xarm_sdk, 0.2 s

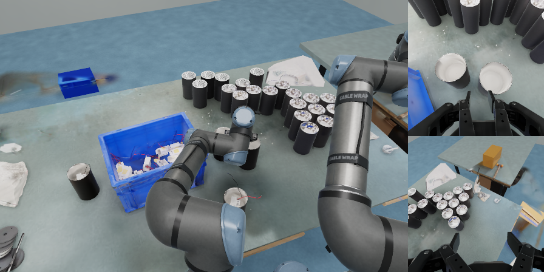R 344 -709 574, 36 -46 -81, -83 -56 -4, 88. L 579 -326 221, 43 -25 -87, -51 -86 -1, 36. Camera -164 113 1103, 66 -24 -71, -34 -94 0
right.set_servo_cartesian([343.8, -709.3, 573.9, -176.9, -35.7, -57.6])
right.set_gripper_position(850)
left.set_servo_cartesian([578.8, -325.8, 220.6, -179.7, -29.6, -30.6])
left.set_gripper_position(352)

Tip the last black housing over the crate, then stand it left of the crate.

right.set_servo_cartesian([343.9, -709.2, 573.9, -176.9, -35.6, -57.6])
left.set_servo_cartesian([499.2, -262.0, 238.6, -179.9, -30.2, -40.3])
left.set_gripper_position(351)
